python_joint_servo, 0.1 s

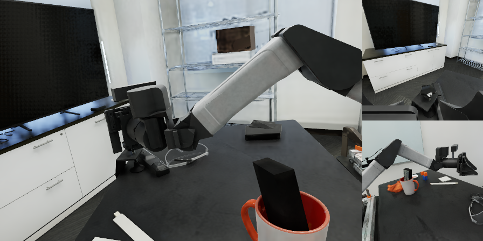R joints -2 147 111 32 50 3, 651 -152 134, 61 -79 -5, -79 -61 0, 72. Camera 416 405 338, 16 -95 -28, -98 -13 -12
arm.servo_j([-0.036, 2.572, 1.944, 0.558, 0.874, 0.057])
arm.gripper.move(0.072)

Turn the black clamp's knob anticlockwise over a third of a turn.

arm.servo_j([-0.051, 2.723, 2.091, 0.598, 0.956, 0.005])
